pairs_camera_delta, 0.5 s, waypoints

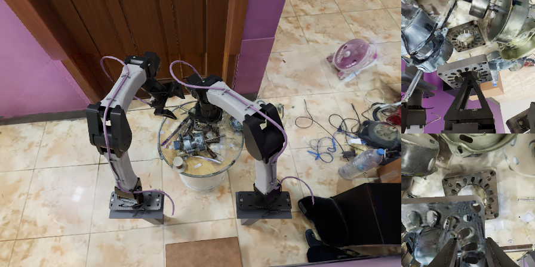R 37 -47 960, 8 39 92, 99 8 -12, 19. L -89 -103 914, 61 46 64, 32 -89 34, 89. Camera 968, -2 -45 -89

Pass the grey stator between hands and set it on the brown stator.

R: position x=+55 y=-21 z=+5 rotation rx=+1.9 ry=-10.4 rz=-15.4 grip=-19 | L: position x=-73 y=+3 z=+31 rotation rx=+4.2 ry=-8.5 rz=+17.7 grip=+1
